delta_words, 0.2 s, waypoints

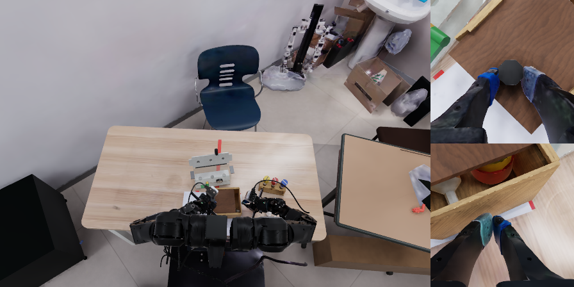R 146 1277 404, -71 64 29, 37 0 93, 0. L -4 1235 398, 44 77 47, 74 -1 -67, 22. Camera 1324, 1 86 50, 100 -1 0

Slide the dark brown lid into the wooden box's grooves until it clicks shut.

R near 2 tipaway 0 L right 14 away 1 tipaway 0 close 15
